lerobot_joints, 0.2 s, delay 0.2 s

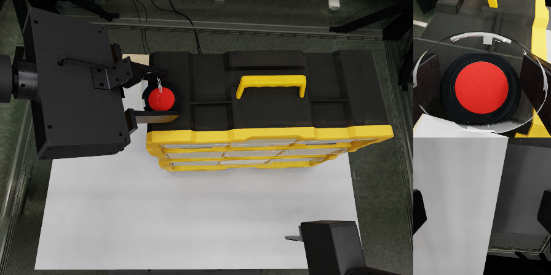R joints 142 -74 33 111 63 -112 -17, 296 -237 146, -2 13 -99, -100 -8 1, 84. L joints -149 -99 129 -67 -56 73 27, 557 11 340, 21 -74 -64, -97 -26 -1, 59. Camera 395 -39 693, 27 -4 -96, -1 -100 4
{"right_j1.pos": 142.3, "right_j2.pos": -74.2, "right_j3.pos": 33.5, "right_j4.pos": 111.0, "right_j5.pos": 62.6, "right_j6.pos": -112.0, "right_j7.pos": -17.3, "right_grip.pos": 98, "left_j1.pos": -149.5, "left_j2.pos": -98.5, "left_j3.pos": 128.6, "left_j4.pos": -67.1, "left_j5.pos": -55.9, "left_j6.pos": 73.0, "left_j7.pos": 27.3, "left_grip.pos": 69}

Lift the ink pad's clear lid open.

{"right_j1.pos": 142.2, "right_j2.pos": -74.5, "right_j3.pos": 33.1, "right_j4.pos": 110.8, "right_j5.pos": 62.4, "right_j6.pos": -111.8, "right_j7.pos": -17.4, "right_grip.pos": 98, "left_j1.pos": -149.9, "left_j2.pos": -98.0, "left_j3.pos": 130.0, "left_j4.pos": -66.4, "left_j5.pos": -57.1, "left_j6.pos": 71.9, "left_j7.pos": 27.6, "left_grip.pos": 66}
